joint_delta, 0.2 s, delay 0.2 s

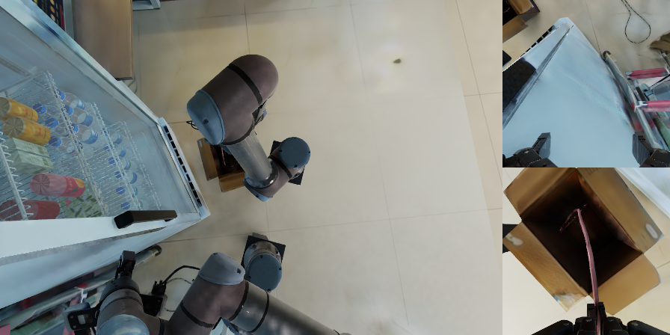R joints 59 -65 150 -177 -101 68, 320 -311 557, -7 -20 -98, 99 -15 -4, 5. L joints 73 -126 111 -103 -82 -16, 377 272 1076, 49 -1 -87, -2 100 -2, 88. Camera 97 23 1778, 4 -15 -99, -97 -26 0

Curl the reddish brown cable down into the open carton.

R490552524439490560495
